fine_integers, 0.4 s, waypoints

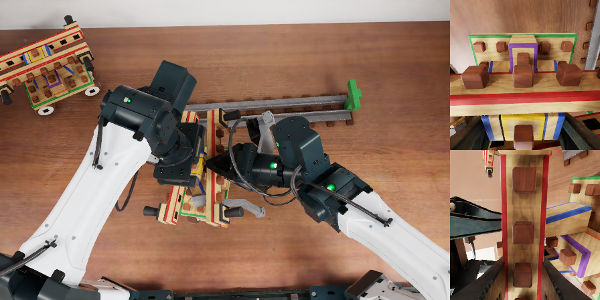R 250 43 230, 24 86 -45, -5 -45 -89, 31. L 253 85 227, -1 -30 -96, 98 -18 4, 64. Camera 31 29 898, 35 0 -94, -3 -100 -1
25030,4291,23034,-20349,1999,-2140,3091,25346,8459,22729,22367,18537,-2952,6392

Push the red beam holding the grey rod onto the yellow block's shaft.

24376,4399,22297,-20346,2027,-2109,0,25330,8465,22704,22381,18523,-2944,2296
